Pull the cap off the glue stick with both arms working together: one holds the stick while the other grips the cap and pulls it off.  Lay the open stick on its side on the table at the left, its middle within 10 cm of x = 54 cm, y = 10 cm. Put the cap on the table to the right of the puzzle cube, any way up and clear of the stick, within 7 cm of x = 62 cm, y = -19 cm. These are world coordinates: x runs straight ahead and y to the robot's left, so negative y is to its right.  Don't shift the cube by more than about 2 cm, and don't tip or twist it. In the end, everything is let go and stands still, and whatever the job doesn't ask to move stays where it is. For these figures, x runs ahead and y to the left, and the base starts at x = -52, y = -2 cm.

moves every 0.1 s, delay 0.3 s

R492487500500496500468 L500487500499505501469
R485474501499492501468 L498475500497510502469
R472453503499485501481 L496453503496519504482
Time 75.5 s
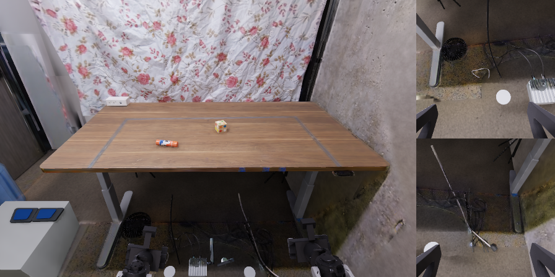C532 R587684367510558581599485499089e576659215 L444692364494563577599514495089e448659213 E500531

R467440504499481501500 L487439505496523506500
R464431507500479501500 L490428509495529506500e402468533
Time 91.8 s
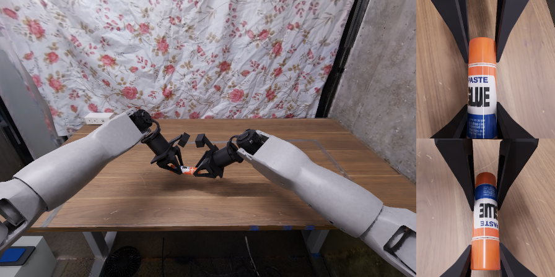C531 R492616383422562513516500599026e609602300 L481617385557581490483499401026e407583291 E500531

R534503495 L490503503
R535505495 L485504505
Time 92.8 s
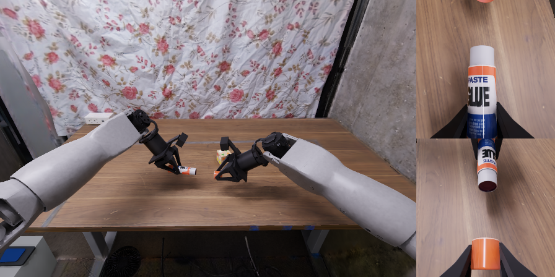C531 R510617380423562511516501599026e624600293 L480618385557582490484499401026e407583291 E500531

R507499497 L497500500
R505500497
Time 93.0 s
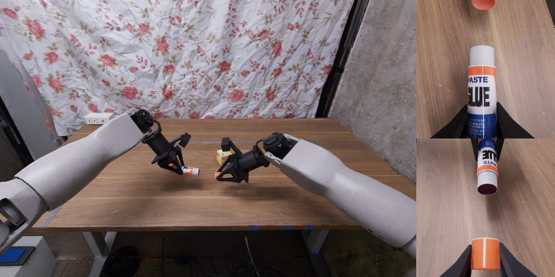C531 R512617380423562512516501599026e625600293 L482618385557582490483499401026e408583292 E500531

R503500498
hold
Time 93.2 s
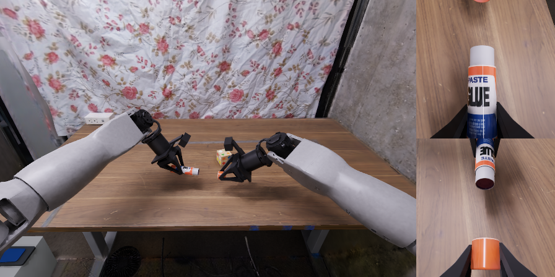C531 R514617380423562512516501599026e627600292 L481618385557582490483499401026e408583291 E500531

R499500498
R499500498
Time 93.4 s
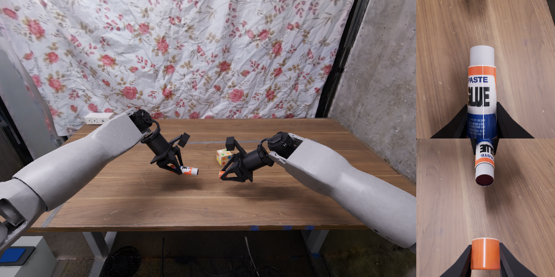C531 R515616380423562512516500599026e627599292 L481618385557582490484499401026e407583291 E500531

hold
hold
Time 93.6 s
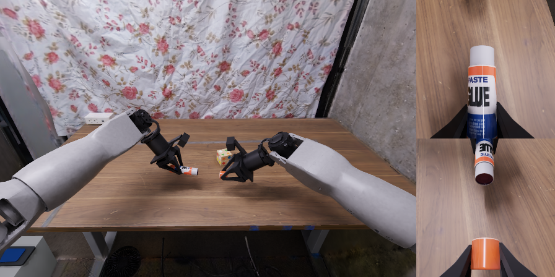C531 R515616380423562512516500599026e628599292 L481618385557582490484499401026e407583291 E500531

hold
hold
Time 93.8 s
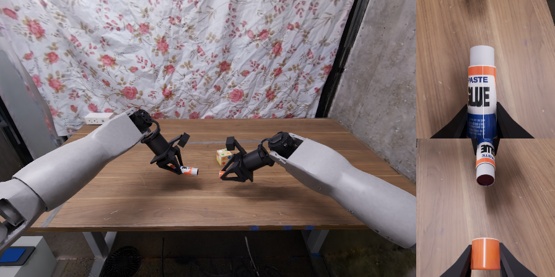C531 R515616380423562512516500599026e628599292 L481618385557582490484499401026e407583291 E500531

R509500511501503500490 L499501505
R518500523501506500490 L498502510
R524501531500508499490 L497503513
R527503534500509499490 L499502513
R525502533500508500490 L500502512
